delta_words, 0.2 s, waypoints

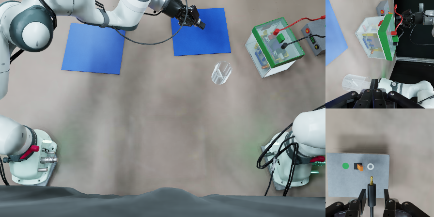R 759 1015 648, 0 100 0, 35 0 -94, 34. L 165 945 639, 87 36 -34, 34 -93 -12, 0. Camera 1146, 1 96 29, 100 -1 0

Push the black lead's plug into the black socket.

R away 5 tipaway 0 open 1 L right 0 open 1
